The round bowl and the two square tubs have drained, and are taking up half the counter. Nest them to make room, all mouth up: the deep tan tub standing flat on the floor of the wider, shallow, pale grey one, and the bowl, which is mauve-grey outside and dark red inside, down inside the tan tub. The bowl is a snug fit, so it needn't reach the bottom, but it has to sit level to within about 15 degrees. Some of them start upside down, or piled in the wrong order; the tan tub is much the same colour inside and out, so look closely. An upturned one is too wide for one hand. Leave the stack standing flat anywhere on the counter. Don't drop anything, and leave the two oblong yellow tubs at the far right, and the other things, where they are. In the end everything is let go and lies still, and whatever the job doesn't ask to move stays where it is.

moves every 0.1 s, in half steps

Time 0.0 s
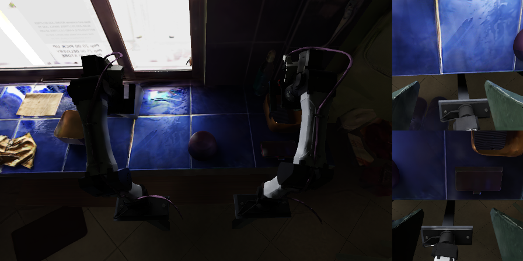C562 R576670363500589546600499502087 L430669361501588548600500497087

L485516521502492496463
L468530540506482492463
L457542556507476490479
L455546556507474486500
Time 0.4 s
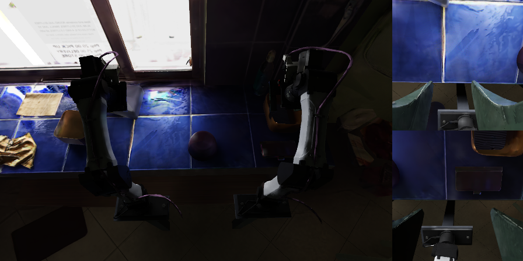C562 R576670363500589546600499502087 L425674368498586551600499505050

L459544558507474484500
L461544556507474482500
L461542558509474482500
L461544558509474482500
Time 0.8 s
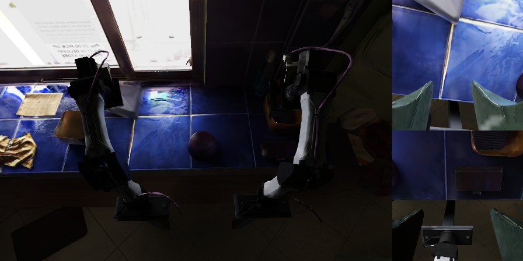C562 R576670363500589546600499502087 L417682379495583555598493519050

L461544558509474482500
L461544556509474482500
L459546556507474482500
L459546558507472482500
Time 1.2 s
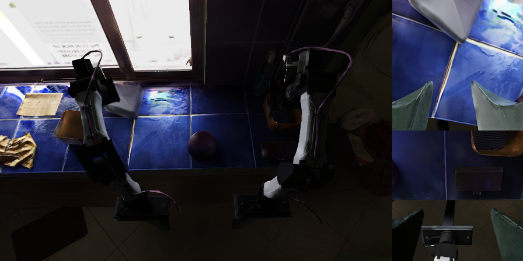C562 R576670363500589546600499502087 L409689389492581558594487533050

L459546560509472482500
L457546558509472482500
L455546556509472482500
L453546558509472482500
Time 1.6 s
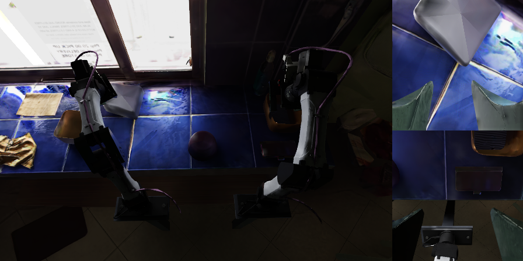C562 R576670363500589546600499502087 L402697399488579560587479545050

L453544560509472484500
L453540562511470485500
L448530565513470487500
L444520567515468489500
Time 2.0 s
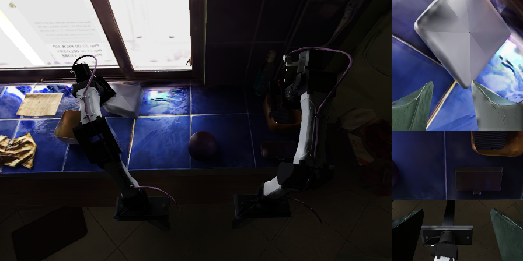C562 R576670363500589546600499502087 L396709408487579560578471556050

L438514571517468491500
L436514573517468491500
L434516573516468493500
L434518571516466493500
